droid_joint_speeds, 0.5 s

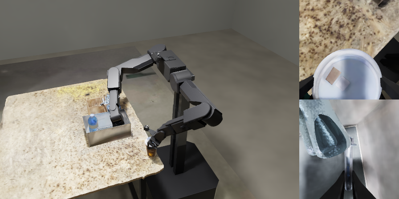R joints -73 -3 118 -65 85 -12 -79, 472 40 18, -30 -26 -92, -95 18 26, 12. L joints -4 -90 -42 122 60 -2 -22, 354 335 98, 34 -35 -87, -70 -72 1, 75. Torso joints 20. Base. Camera 757 1509 1290, -26 -78 -56, -95 32 0

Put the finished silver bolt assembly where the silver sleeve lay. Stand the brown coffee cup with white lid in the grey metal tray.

[-0.22, 0.06, -0.09, -0.21, -0.16, 0.06, -0.15, 1.00, 0.16, -0.52, 0.04, 0.24, 0.42, -0.09, 0.11, 0.66, 0.000, 0.000, 0.000, 0.000]
